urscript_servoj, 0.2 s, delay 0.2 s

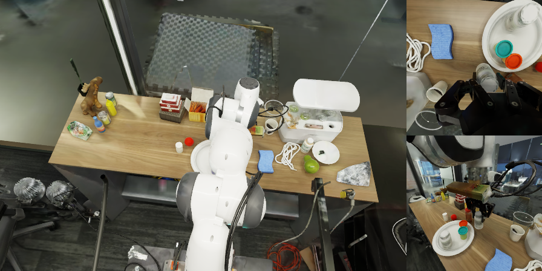R joints 0 32 -7 -92 4 124 -12, 687 -70 127, 0 -1 -100, -7 100 -1, 46. Camera 5 -3 1198, 52 7 -85, 14 -99 0
servoj([-0.0024, 0.5511, -0.1186, -1.6040, 0.0638, 2.1575, -0.2157])
rq_move(113)

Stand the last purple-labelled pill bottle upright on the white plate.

servoj([0.0661, 0.4085, -0.1018, -1.7871, 0.0438, 2.1920, -0.1803])
rq_move(235)
